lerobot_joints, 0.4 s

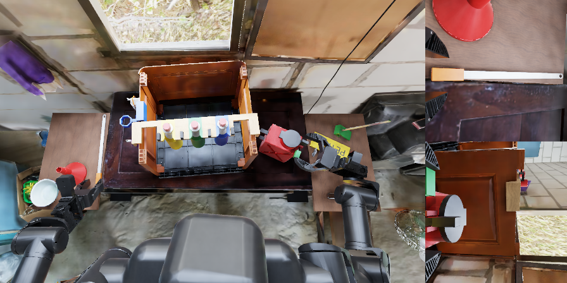R joints 10 -39 -7 -79 -42 -19 78, 388 -314 182, 44 90 0, 90 -44 1, 94. L joints 66 47 40 -120 60 31 3, 258 509 46, 60 3 -80, 5 -100 0, 46. Camera 150 -1 1049, 28 1 -96, 0 -100 -1
{"right_j1.pos": 10.2, "right_j2.pos": -38.9, "right_j3.pos": -7.3, "right_j4.pos": -79.5, "right_j5.pos": -41.5, "right_j6.pos": -19.0, "right_j7.pos": 78.0, "right_grip.pos": 100, "left_j1.pos": 66.5, "left_j2.pos": 47.1, "left_j3.pos": 40.2, "left_j4.pos": -120.1, "left_j5.pos": 60.5, "left_j6.pos": 30.6, "left_j7.pos": 2.7, "left_grip.pos": 48}

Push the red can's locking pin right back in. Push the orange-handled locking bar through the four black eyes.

{"right_j1.pos": 5.5, "right_j2.pos": -38.7, "right_j3.pos": -5.8, "right_j4.pos": -75.1, "right_j5.pos": -41.2, "right_j6.pos": -18.6, "right_j7.pos": 79.7, "right_grip.pos": 100, "left_j1.pos": 61.0, "left_j2.pos": 50.0, "left_j3.pos": 34.6, "left_j4.pos": -115.7, "left_j5.pos": 60.2, "left_j6.pos": 29.9, "left_j7.pos": 3.7, "left_grip.pos": 1}
